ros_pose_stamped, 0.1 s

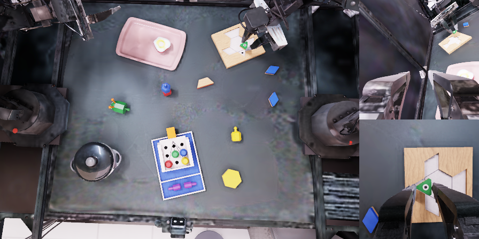R 248 -197 60, -19 46 -87, 90 44 3, 21. L 282 189 201, 39 -90 -22, -78 -19 -60, 29. Camera -104 4 708, 15 1 -99, 4 -100 0
right_pose: {position: {x: 0.2483, y: -0.1966, z: 0.0601}, orientation: {x: -0.509, y: -0.822, z: -0.149, w: 0.209}}
right_gripper: {position: 0.0213}
left_pose: {position: {x: 0.2818, y: 0.1892, z: 0.2010}, orientation: {x: 0.478, y: -0.616, z: 0.606, w: 0.155}}
left_gripper: {position: 0.0287}

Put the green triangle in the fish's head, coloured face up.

right_pose: {position: {x: 0.2433, y: -0.2016, z: 0.0441}, orientation: {x: -0.514, y: -0.818, z: -0.139, w: 0.217}}
right_gripper: {position: 0.0108}
left_pose: {position: {x: 0.2816, y: 0.1892, z: 0.2012}, orientation: {x: 0.477, y: -0.617, z: 0.606, w: 0.156}}
left_gripper: {position: 0.0293}
